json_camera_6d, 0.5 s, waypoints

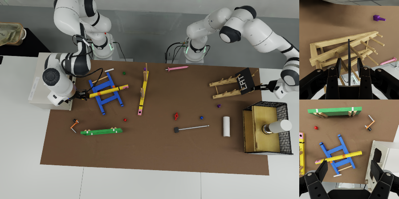R -398 -1 1125, -1 28 96, -100 4 -2, 87. L 705 -73 1351, -48 7 88, -88 3 -48, 37. Camera 1449, 0 -27 -96
{"right": {"position": [-0.398, -0.001, 1.125], "rotation": [0.040, 0.961, -0.274, -0.999, 0.035, -0.022], "gripper": 0.087}, "left": {"position": [0.705, -0.073, 1.351], "rotation": [0.060, 0.997, -0.043, -0.878, 0.032, -0.478], "gripper": 0.037}}

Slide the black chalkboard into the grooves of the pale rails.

{"right": {"position": [-0.398, -0.001, 1.125], "rotation": [0.040, 0.961, -0.274, -0.999, 0.035, -0.022], "gripper": 0.087}, "left": {"position": [0.705, -0.074, 1.353], "rotation": [0.058, 0.998, -0.040, -0.882, 0.032, -0.470], "gripper": 0.000}}
